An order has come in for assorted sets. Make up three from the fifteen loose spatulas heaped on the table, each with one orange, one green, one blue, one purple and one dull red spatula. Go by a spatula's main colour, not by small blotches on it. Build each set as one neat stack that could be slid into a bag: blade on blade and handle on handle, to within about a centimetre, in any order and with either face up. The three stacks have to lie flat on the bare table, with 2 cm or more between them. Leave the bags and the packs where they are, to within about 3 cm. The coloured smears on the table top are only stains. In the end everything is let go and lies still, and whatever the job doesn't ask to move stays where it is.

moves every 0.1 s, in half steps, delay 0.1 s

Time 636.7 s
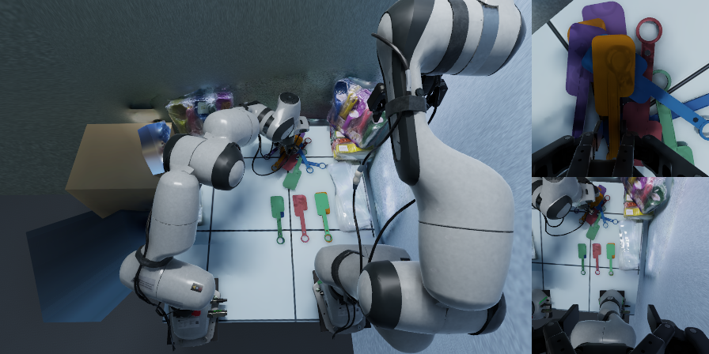C561 R576649369500600500600500507090e567638271 L520796441500600500582500443029e461671355

L499500496
L499500496
L499502496498500500472
L499502496498500500472
L499502496498500500472
L497504495498500500486
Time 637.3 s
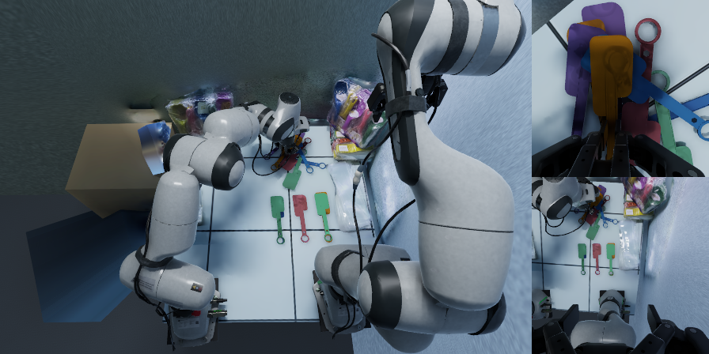C561 R576649369500600500600500507090e567638271 L520796441500600500582500443014e461671355

L497504495498500500486
L497504495498500500486
L497494495
L497484495
L499466496
L499448496
L499434496
L499424494
L500428492
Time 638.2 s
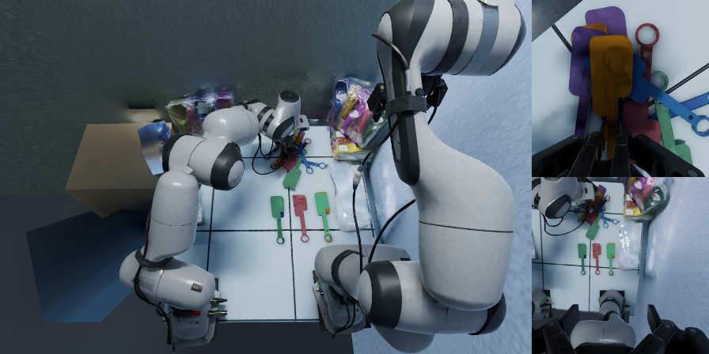C561 R576649369500600500600500507090e567638271 L520794441500600501582501443014e461670354

L500438490
L500454488
L503464486
L503472486
L503476486
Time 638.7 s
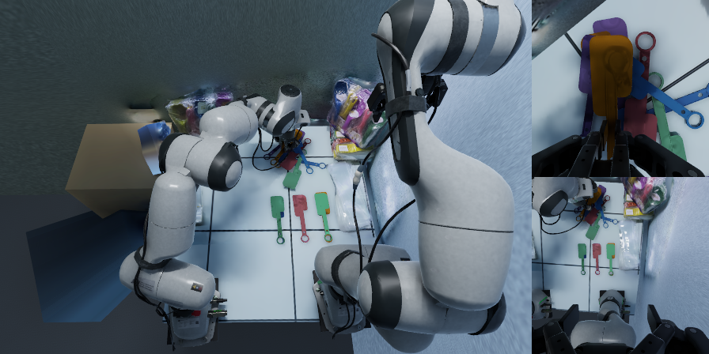C561 R576649369500600500600500507090e567638271 L520787442499600502582502443014e460667352

L503476486
L502474488
L502476490
L502482492
L499490494
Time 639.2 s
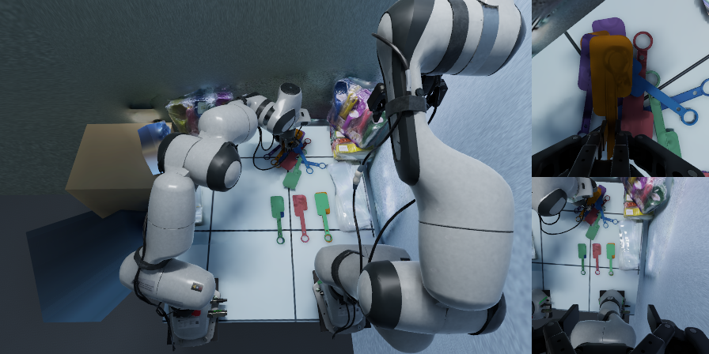C561 R576649369500600500600500507090e567638271 L520784441500600500583500444014e460666351

hold
L500504500
L500506502
L501504504
L503504505
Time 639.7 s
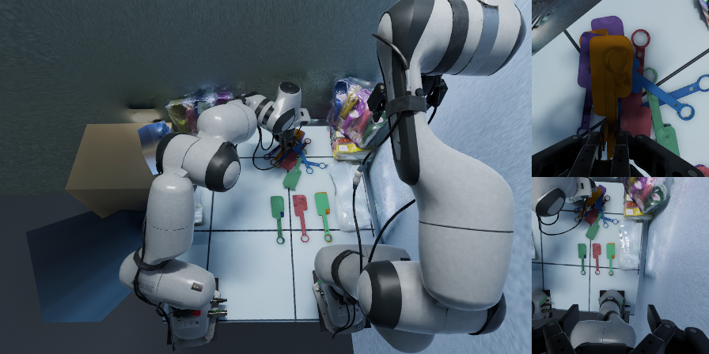C561 R576649369500600500600500507090e567638271 L520783440500600499582500443014e459664351

L503502505
L503502505
L503502505
L503502505
L503502505
L503504493502498500490
L501504482502494500490
L498506449502484500490
L494504417502474500490
L487498369502464500490
L480488331502458502490
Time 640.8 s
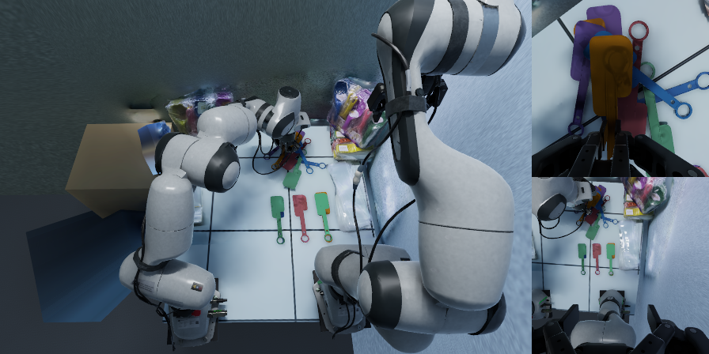C561 R576649369500600500600500507090e567638271 L520786434501600498585498448014e459662348

L473482305503454505490
L465478293503452505490
L461478291503452505490
L459480294504452503490
L460484299506452503490
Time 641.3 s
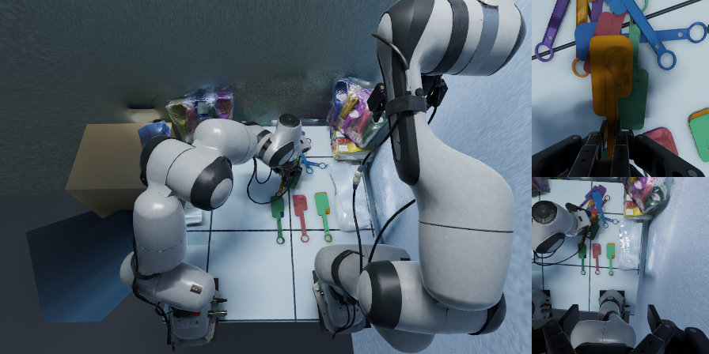C561 R576649369500600500600500507090e567638271 L519786405500600496595498469014e458649334

L461486301506452503490
L465498326506454501490
L470506351506458501490
L474520395506468501490
L481530429506474501490
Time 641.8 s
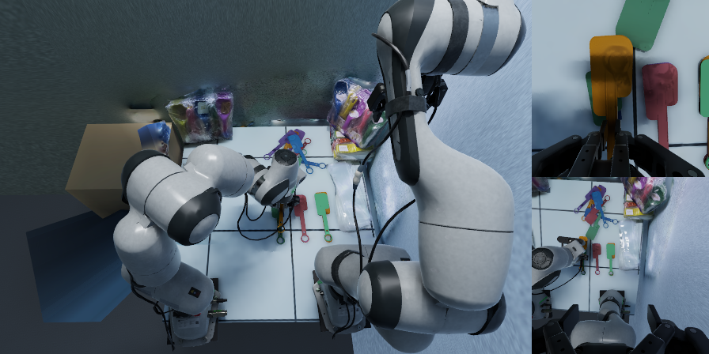C561 R576649369500600500600500507090e567638271 L514788368500600496600500498014e455638315

L489532461506482499490
L495532483504488499490
L499528494504494499490
L502526498
L502522500
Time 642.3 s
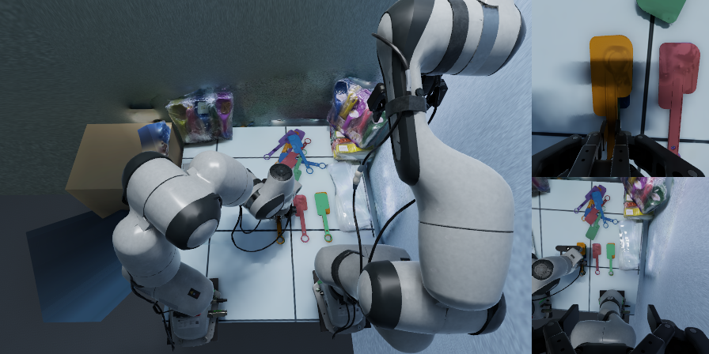C561 R576649369500600500600500507090e567638271 L512793361501600496600500506014e455638314

L502516502
L502510502506498503490
L503506505506498503490
L503504505506498501490
L506502503
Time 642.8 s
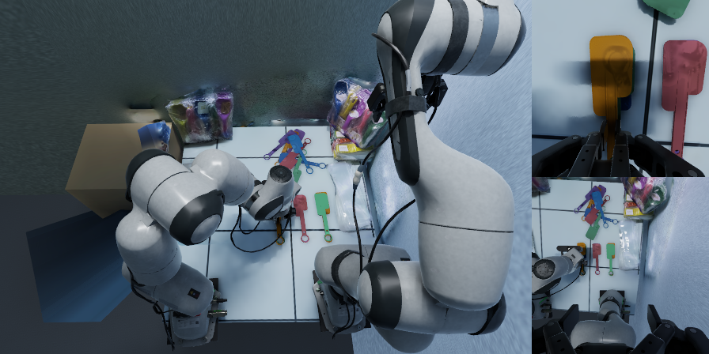C561 R576649369500600500600500507090e567638271 L512795361500600496600500506014e456639316

L506502503
L504502501
hold
hold
hold
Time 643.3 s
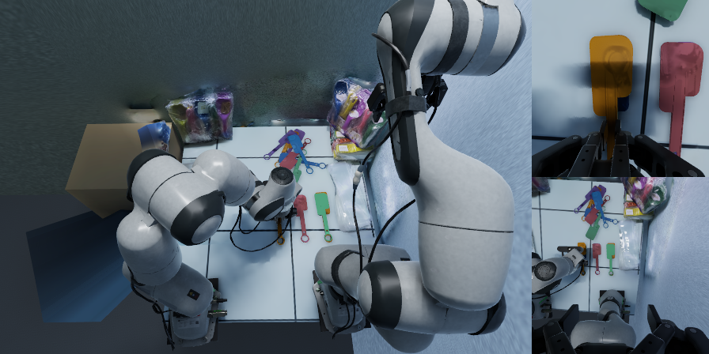C561 R576649369500600500600500507090e567638271 L513796361500600498600500507014e457639316

hold
hold
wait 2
L498500500500500500515
L498500500500500500515
L498500500500500500515
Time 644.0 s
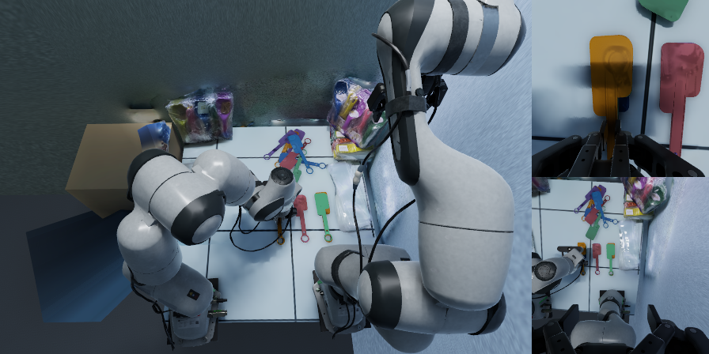C561 R576649369500600500600500507090e567638271 L513796361500600498600500507018e457639316

L498498500500500500508
L498492500
L500484500
L498468512500504500507
L497452524500508500507
L493438558500520500507
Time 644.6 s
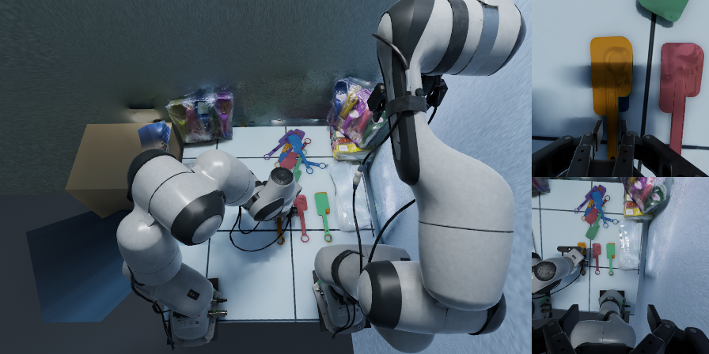C561 R576649369500600500600500507090e567638271 L513796361500600498600500507029e457639316

L487430587498532502500
L483436629498542502500
L483446662496550501500
L483464682496554501500
L485482691496558501500
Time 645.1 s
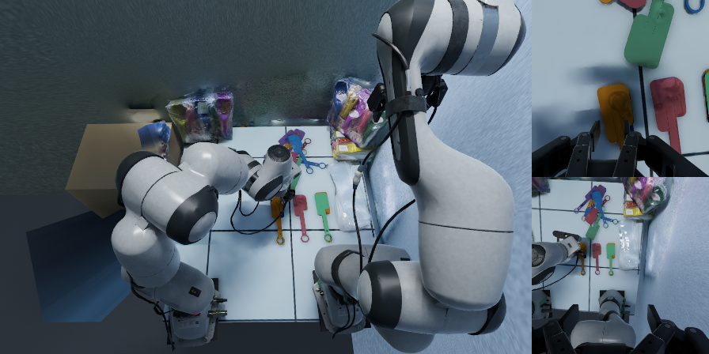C561 R576649369500600500600500507090e567638271 L510786378500600501599500489036e453638315

L488502695494558501500
L492514696493560503500
L494518697491560502500
L494516699492560500500
L498512677494556501500
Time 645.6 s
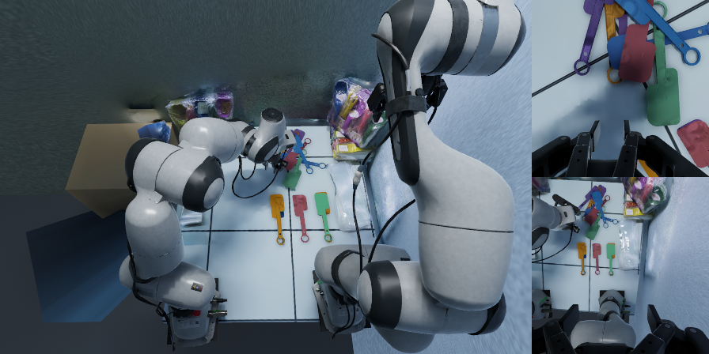C561 R576649369500600500600500507090e567638271 L505782416500600503588502452036e453647333

L498508657494552501500
L502506615494540501500
L507502581494530499500
L507500546494520499500
L508496524494514499500
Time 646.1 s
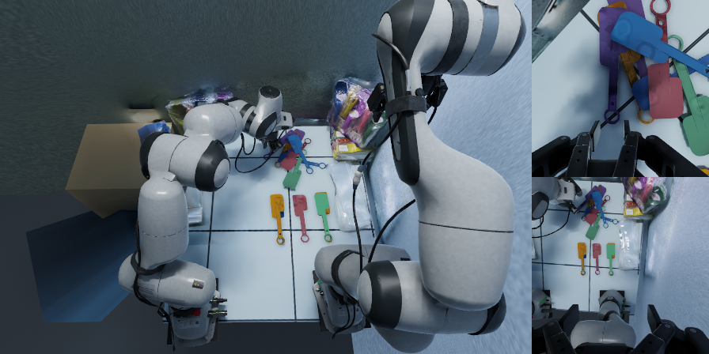C561 R576649369500600500600500507090e567638271 L503784440500600503573502432036e453658347

L504494509494510499500
L503492505494508499500
L504492503494506499500
L504492503494506499500
L504494503494504499500
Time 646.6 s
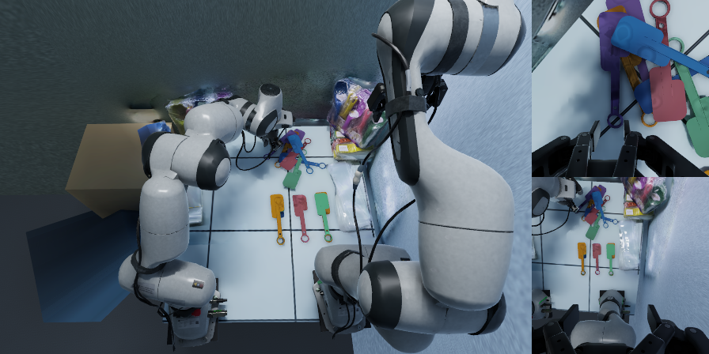C561 R576649369500600500600500507090e567638271 L503784441499600502571502429036e453660348

L504498503
L504502503
L504504501
L504504499
L505502497
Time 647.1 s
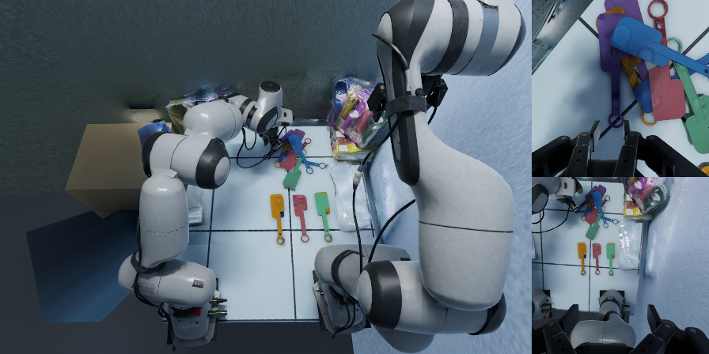C561 R576649369500600500600500507090e567638271 L503784442500600500570500428036e453661349

L503498496
L502496498
L500496498
hold
L501498496
hold
L507498493500492500493
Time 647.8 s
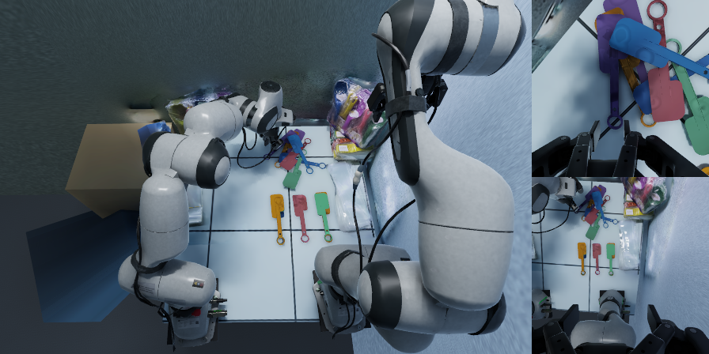C561 R576649369500600500600500507090e567638271 L504784442500600500570500428036e453661350

L516498491500484500493
L542498484500460502493
L566498476502438502500
L602498467501416504500
L626500461501402504500
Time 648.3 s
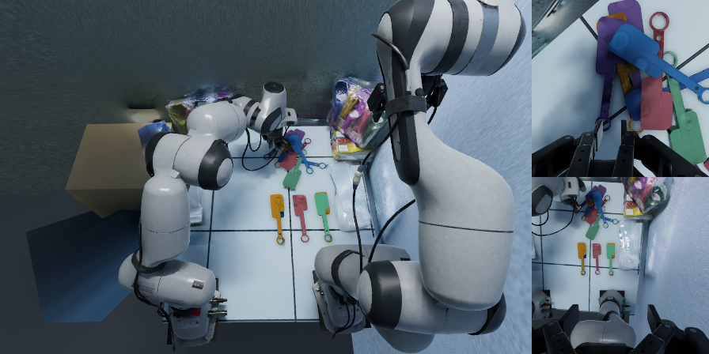C561 R576649369500600500600500507090e567638271 L510784439502600499583498444029e456661349

L640500460501392504500
L646504463501388504500
L626508472501396504500
L603510481501404504500
L568512495503426505500
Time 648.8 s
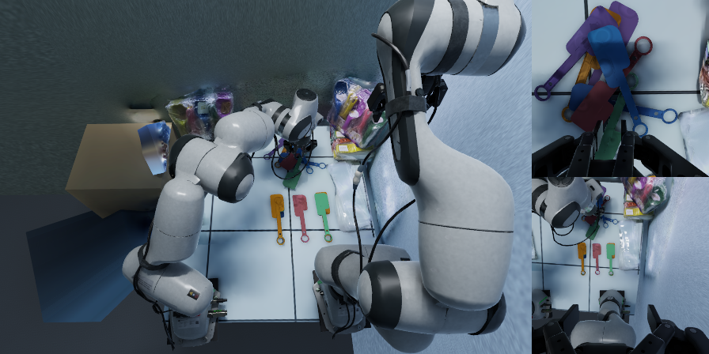C561 R576649369500600500600500507090e567638271 L537782429501600499600499506029e469663345

L544512504503444505500
L518510512504464503500
L506508513502478502500
L497506514502488502500
L496504511502492502500
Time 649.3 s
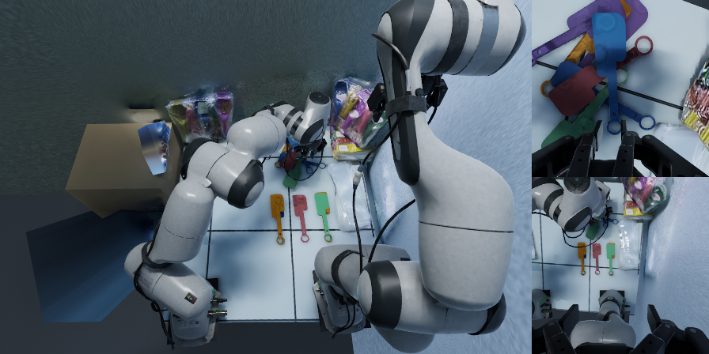C561 R576649369500600500600500507090e567638271 L545783428501600499595499532029e474666344

L498504510502492502500
L498506508502492502500
L498506508502494502500
L501506504
L502504502
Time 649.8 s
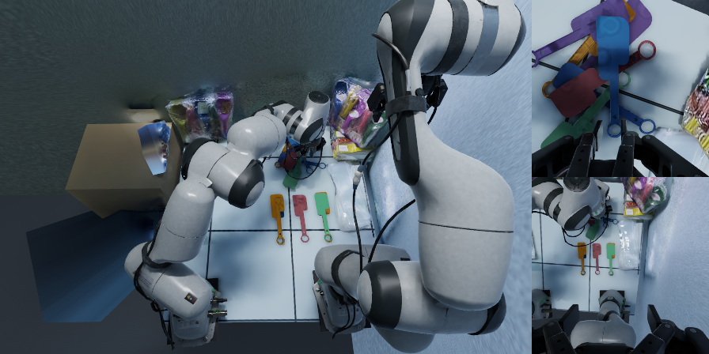C561 R576649369500600500600500507090e567638271 L544784429501600499594500535029e475667344

hold
hold
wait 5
L495508503
L494518509
L487536524
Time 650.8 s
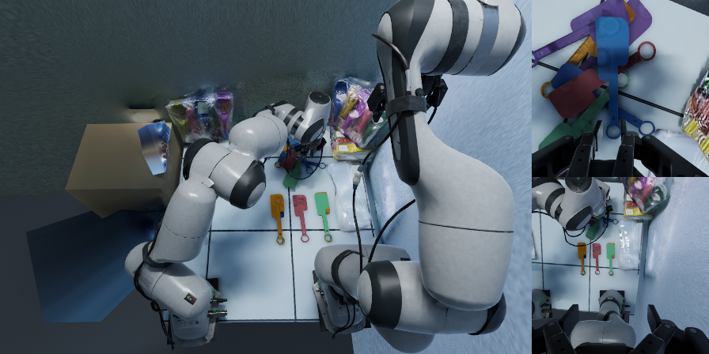C561 R576649369500600500600500507090e567638271 L544784429500600500593500536029e475668345

L484550540
L488556542
L492556539
L500544531503506496500
L504534521503506496500
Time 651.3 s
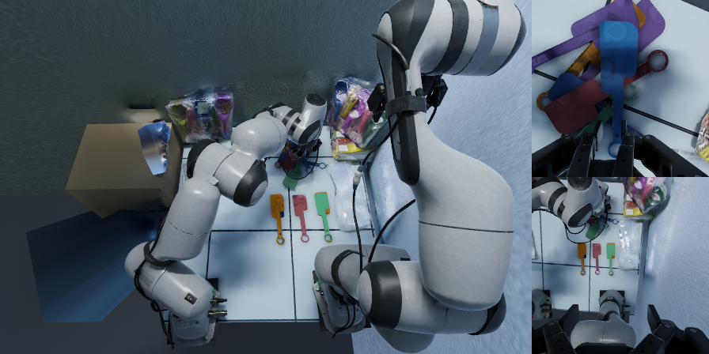C561 R576649369500600500600500507090e567638271 L541792433498600498593502538029e476673348

L507522518503506496500
L505516515503506496500
L506514513505506497500
L504514513505506497500
L504512513505506497500
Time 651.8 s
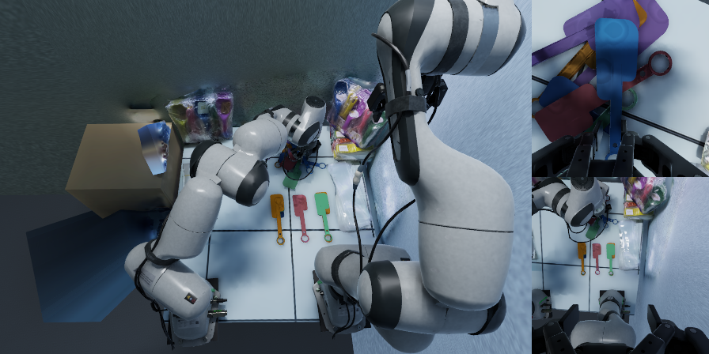C561 R576649369500600500600500507090e567638271 L541796434498600498593502538029e477676349

L504510511505506497500
L504506511505506497500
L504506511505506497500
L502506511503506496500
L502506511503506496500
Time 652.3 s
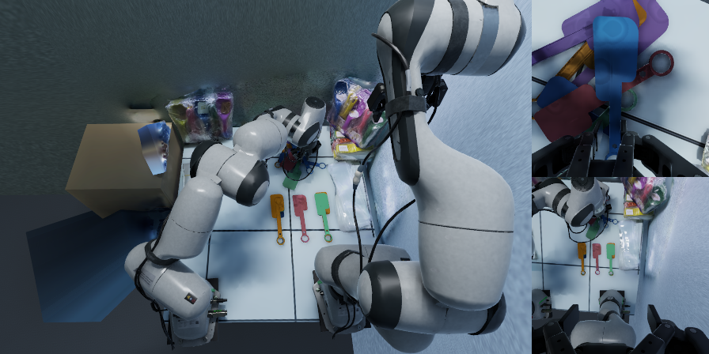C561 R576649369500600500600500507090e567638271 L542796434499600499593502538029e477676349

L500506508503506496500
L501506506
L497506504
L496506499
L496506497
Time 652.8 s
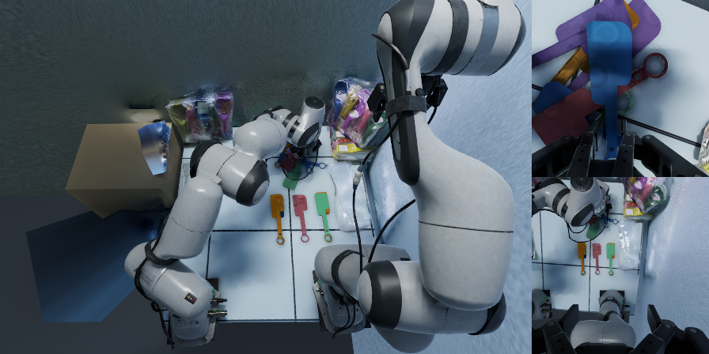C561 R576649369500600500600500507090e567638271 L542796435500600500594500535029e477676350

L498506498
L499506496
L499506496
L499506496
L499506496
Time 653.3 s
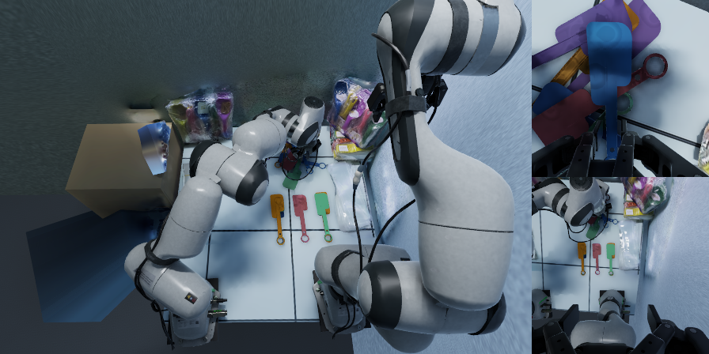C561 R576649369500600500600500507090e567638271 L542796436500600500594500535029e477676350

L499506496
L499506496
L497506495500500502471
L497504495500500502471
L497504495500500502472
L499506494500500502485
L499506494500500502485
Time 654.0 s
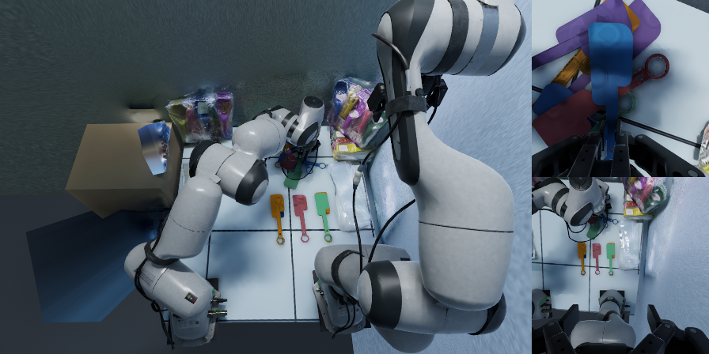C561 R576649369500600500600500507090e567638271 L542796436500600500594499535015e477676350

L499506494500500502485
L499496494
L499486494
L499468494
L499450494
L499436494
L499424494
L495422493
L493426493
L494438491
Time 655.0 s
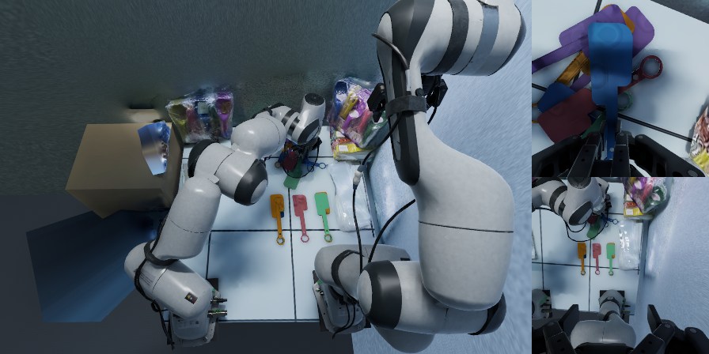C561 R576649369500600500600500507090e567638271 L543792436501600501594499535015e476675349

L494450491
L492458488
L492462488
L492464488
L492464488
L492464488
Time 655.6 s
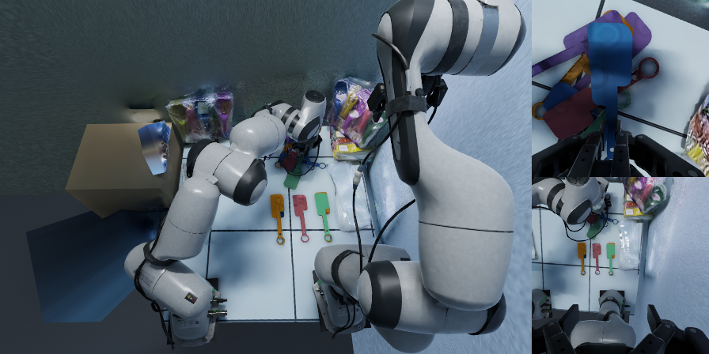C561 R576649369500600500600500507090e567638271 L543789437501600501594499535015e476673349

L494466491
L495474493
L497486493
L499500496
L500506498
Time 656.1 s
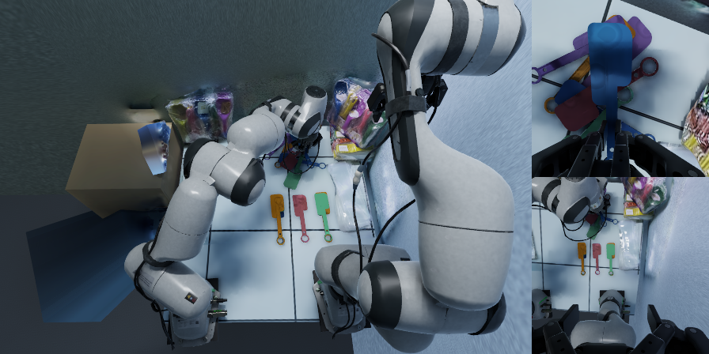C561 R576649369500600500600500507090e567638271 L542783435500600500594500535015e475670347

L502508500
L504506503
L505504505
L507502505
L507502507
L505502507
L505502507
L505502507
L503502496
L503502486500502500490
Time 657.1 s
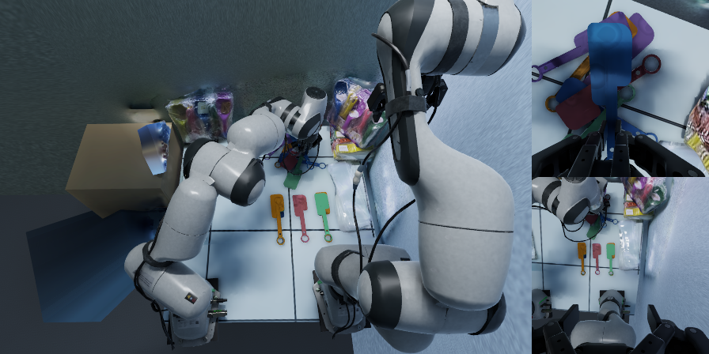C561 R576649369500600500600500507090e567638271 L541784434499600499594501535015e475670347

L499502453500506500490
L493502421500510500490
L486498371498514500490
L478490333498516500490
L468482308498518500490
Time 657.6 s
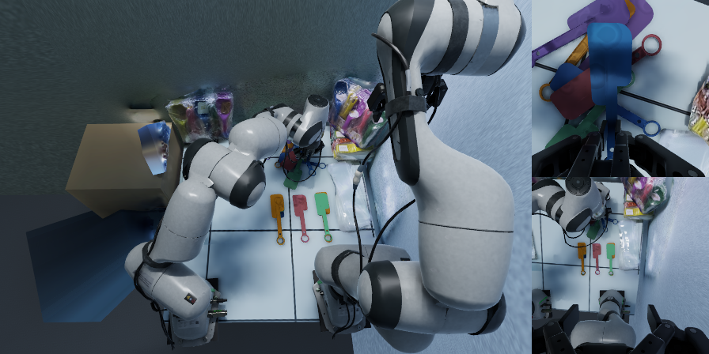C561 R576649369500600500600500507090e567638271 L544787425500600499595500531015e475666343

L460478297498520500490
L454478295500520502490
L452480297500518502490
L453484301500518500490
L457488304500518500490
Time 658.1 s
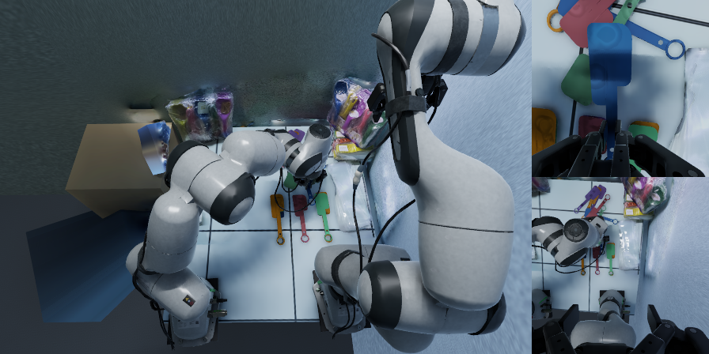C561 R576649369500600500600500507090e567638271 L542786391500600497598500519015e470651329

L460500327500516500490
L462510350500514500490
L468524394500508500490
L474534426500506498490
L479536459
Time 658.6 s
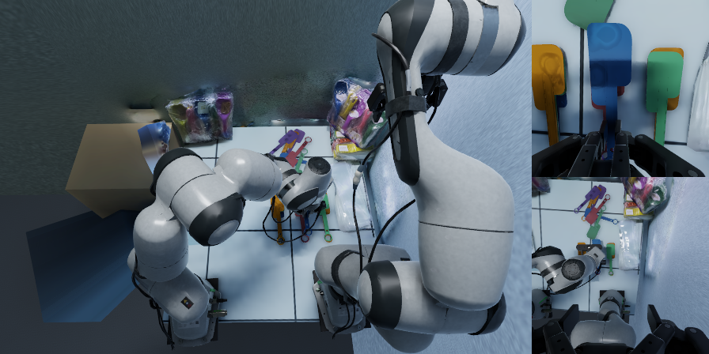C561 R576649369500600500600500507090e567638271 L539788364499600497600501509015e466643318

L484534479
L490530490
L493526495
L493520497
L492514498
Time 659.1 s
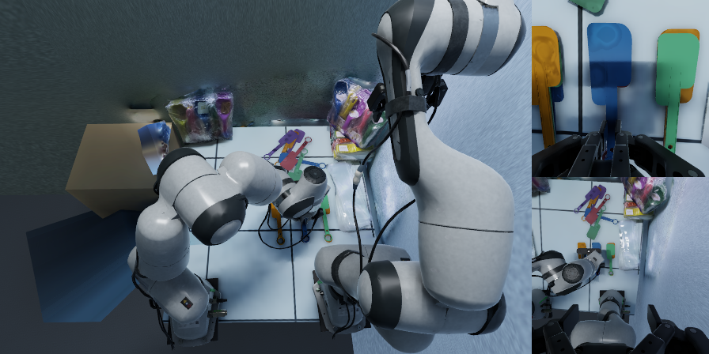C561 R576649369500600500600500507090e567638271 L537795360501600496600500507015e468644319

L494508499
L494504501
L494502501
L494502501
L494502501
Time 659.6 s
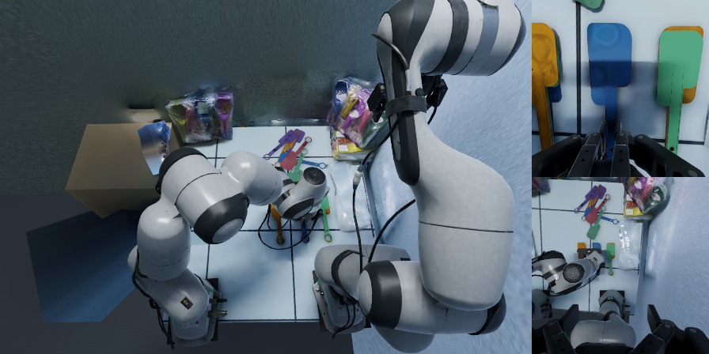C561 R576649369500600500600500507090e567638271 L537796359501600496600500507015e468645319

L494502501
L494502499
L494502497
L496500497
L496500497
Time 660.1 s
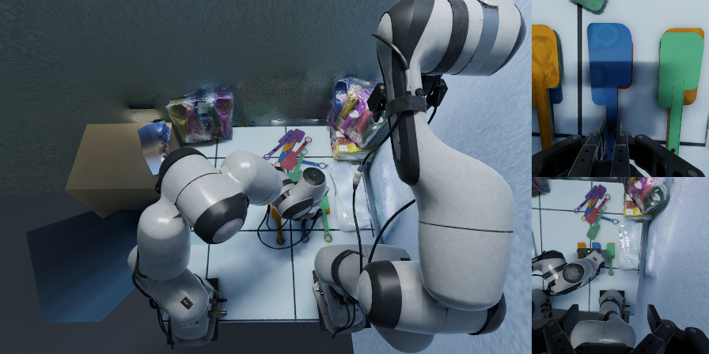C561 R576649369500600500600500507090e567638271 L537796360501600497600500507015e468645319

L496500497
L496500497
L496500497
L496500497
L496500497
L496500497
L496500497
L496500497
L496500497
L496500497500500502514
L498498500500500502514
L498498500500500502514
L500496500500500500507
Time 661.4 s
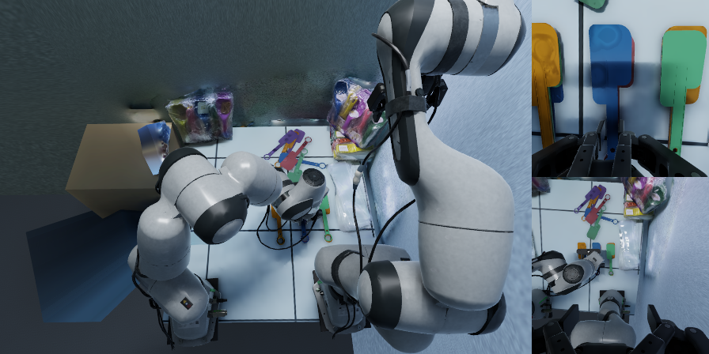C561 R576649369500600500600500507090e567638271 L536797359500600497600500507025e468645319

L505486505
L509478508
L505462517500502498507
L499448526500506500507
L486438552500516500507
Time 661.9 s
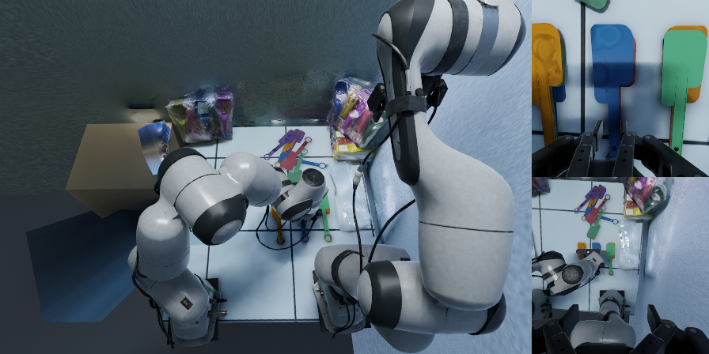C561 R576649369500600500600500507090e567638271 L536795359500600498600500507032e467644319

L475432579498528500500
L458438620498538500500
L448450651498544500500
L445466667498548500500
L446480673498550500500
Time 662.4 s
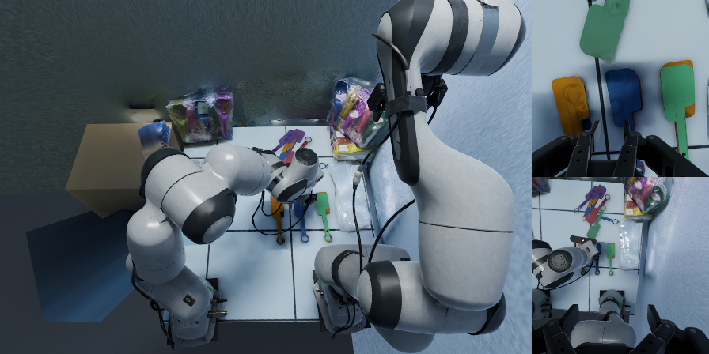C561 R576649369500600500600500507090e567638271 L529786373499600499600501492035e462641318

L450494674498552500500
L454506674496552499500
L456514675496552499500
L457516679496552499500
L457516681496552499500
